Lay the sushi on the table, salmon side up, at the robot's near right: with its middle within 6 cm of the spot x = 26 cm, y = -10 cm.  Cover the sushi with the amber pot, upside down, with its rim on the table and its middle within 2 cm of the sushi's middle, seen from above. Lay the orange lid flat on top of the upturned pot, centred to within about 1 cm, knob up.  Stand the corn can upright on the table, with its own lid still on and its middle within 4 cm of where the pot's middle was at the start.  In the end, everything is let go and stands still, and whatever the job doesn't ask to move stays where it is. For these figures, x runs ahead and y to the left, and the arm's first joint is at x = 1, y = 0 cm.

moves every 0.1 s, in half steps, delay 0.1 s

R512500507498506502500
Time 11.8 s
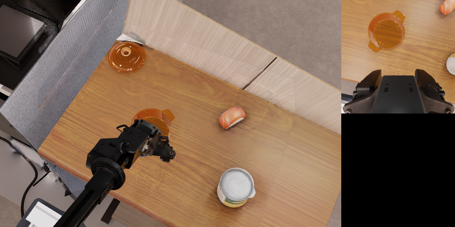C565 R493688323509597524404502526051

R519496515498512502500
R539500524494520504500
R552504531490528508500
R541504524492522506500
R539508526492520506500
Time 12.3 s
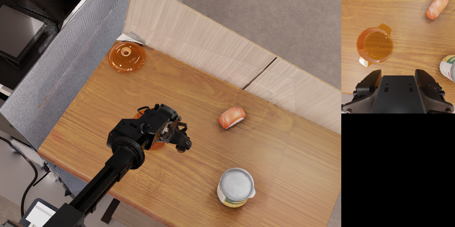C565 R502688328509597520408500539051

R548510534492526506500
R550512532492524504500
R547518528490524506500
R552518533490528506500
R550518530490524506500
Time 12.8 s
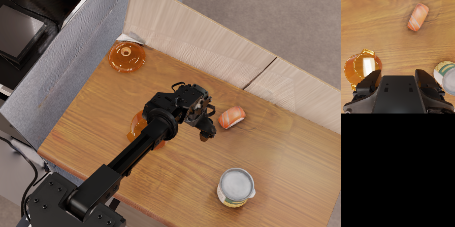C565 R514691336507599513418498558051

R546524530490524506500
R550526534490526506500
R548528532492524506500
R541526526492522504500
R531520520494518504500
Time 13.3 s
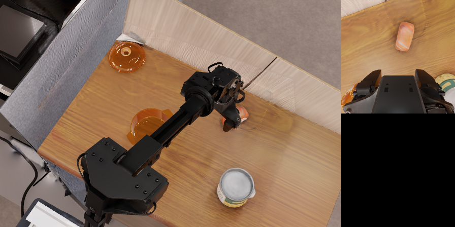C565 R527698344503600505433498574051

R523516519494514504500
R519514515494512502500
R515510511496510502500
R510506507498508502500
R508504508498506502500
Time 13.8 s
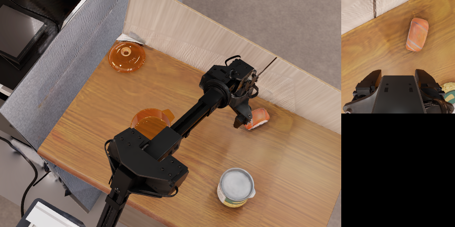C565 R533702348500600501441499581051

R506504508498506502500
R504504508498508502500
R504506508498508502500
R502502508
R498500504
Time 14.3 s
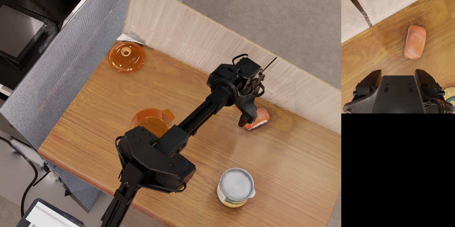C565 R536705350499600500445500583051

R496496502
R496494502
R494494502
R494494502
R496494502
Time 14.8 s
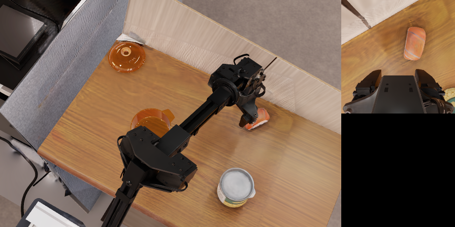C565 R536705350499600499445500584051

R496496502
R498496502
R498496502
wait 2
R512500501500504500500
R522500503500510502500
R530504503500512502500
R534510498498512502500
